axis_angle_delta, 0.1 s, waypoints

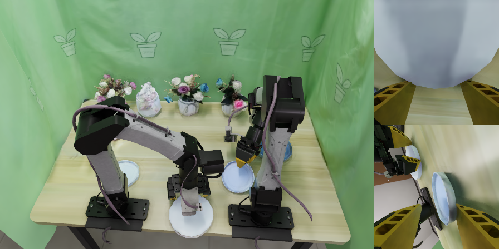R 163 -177 62, -65 37 -66, 57 -33 -75, 56. L 55 1 18, 1 1 -100, -18 98 1, 79. Camera -392 -39 823, 69 6 -72, 7 -100 -2

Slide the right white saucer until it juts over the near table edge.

right position: -0.2 0.4 -1.0; rotation: -0.56 -0.83 -0.02 4.9; gripper: 7.9
left position: -2.8 0.2 -0.2; rotation: 0.00 0.24 0.97 2.3
